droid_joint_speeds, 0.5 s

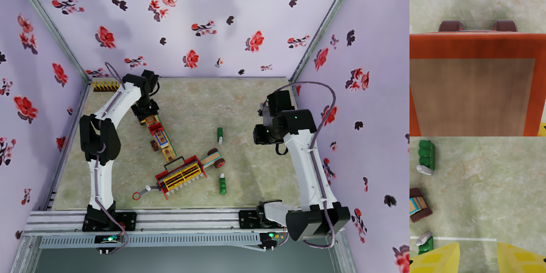R joints 5 72 80 -79 0 2, 247 -280 230, 32 2 -95, 7 -100 0, 31. L joints -18 127 116 -76 -5 -46, 428 184 93, 8 7 -99, 49 -87 -3, 31. Camera -121 -44 912, 48 -3 -88, -2 -100 2

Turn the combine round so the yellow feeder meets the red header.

[0.00, 0.00, 0.00, 0.00, 0.00, 0.00, 0.66, 0.01, -0.02, -0.06, 0.04, 0.00, 0.01, 1.00]
